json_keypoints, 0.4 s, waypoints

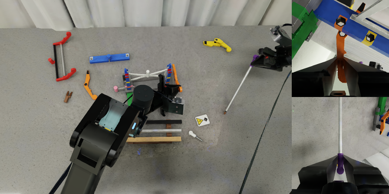R 475 -368 163, 30 40 -86, 10 89 45, 11. L 450 -111 78, 49 -83 -26, 50 2 87, 10. Camera 148 36 761, 37 -4 -93, -9 -100 0
{"right": {"points": [438.3, -415.8, 266.4, 473.0, -381.5, 155.6, 476.3, -353.6, 169.8]}, "left": {"points": [391.6, -10.7, 109.0, 457.4, -110.5, 90.9, 442.6, -111.1, 65.1]}}

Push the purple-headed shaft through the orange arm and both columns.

{"right": {"points": [442.8, -423.2, 224.4, 494.7, -369.8, 129.8, 502.7, -357.4, 143.3]}, "left": {"points": [391.6, -10.7, 109.1, 455.0, -110.6, 86.8, 445.1, -111.0, 69.4]}}
